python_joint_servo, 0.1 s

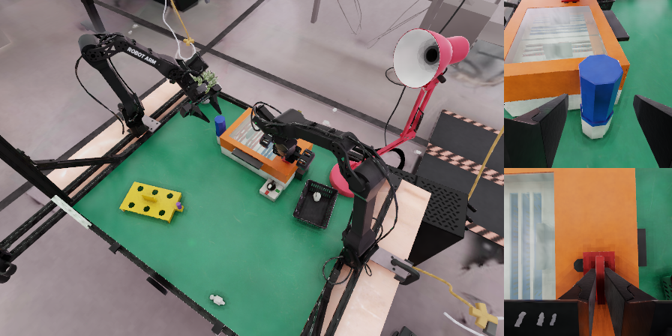R joints -16 107 82 -60 22 76, 166 -126 113, 38 -1 -92, -5 -100 -1, 6. L joints 61 82 34 -12 56 55, 168 198 120, -16 -87 -47, -98 18 0, 55. Camera -389 -344 914, 46 31 -83, 55 -83 0
right.servo_j([-0.286, 1.862, 1.437, -1.044, 0.380, 1.318])
right.gripper.move(0.006)
left.servo_j([1.058, 1.431, 0.594, -0.216, 0.969, 0.967])
left.gripper.move(0.055)

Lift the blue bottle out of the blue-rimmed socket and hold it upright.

right.servo_j([-0.291, 1.839, 1.406, -1.037, 0.377, 1.313])
right.gripper.move(0.005)
